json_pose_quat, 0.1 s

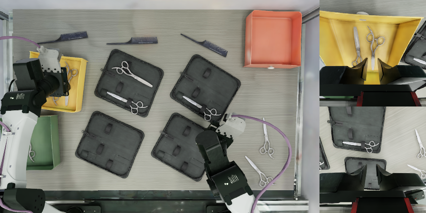R 336 -201 103, 51 -24 -83, -41 -91 1, 28. L 501 338 40, 38 -3 -93, -7 -100 1, 32. Camera 450 -5 844, -3 -2 -100, 1 -100 2
{"right": {"position": [0.336, -0.201, 0.103], "rotation": [0.067, 0.935, -0.197, 0.286], "gripper": 0.028}, "left": {"position": [0.501, 0.338, 0.040], "rotation": [0.010, 0.981, -0.033, 0.193], "gripper": 0.032}}

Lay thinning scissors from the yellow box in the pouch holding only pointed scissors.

{"right": {"rotation": [0.068, 0.935, -0.197, 0.286]}, "left": {"position": [0.502, 0.335, 0.022], "rotation": [0.010, 0.979, -0.033, 0.202], "gripper": 0.033}}
